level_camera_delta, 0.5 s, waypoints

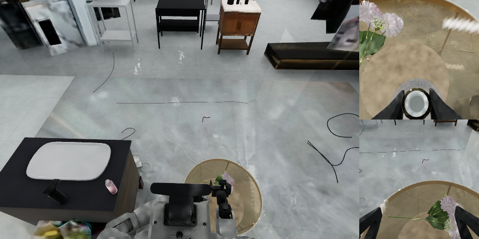R 249 1174 496, 1 35 94, 100 2 -2, 89. L 183 1359 461, 80 60 5, 7 -1 -100, 30. Camera 1464, 0 75 66, 100 0 0

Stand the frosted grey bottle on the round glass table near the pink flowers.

R502502499 L499518496500501503470
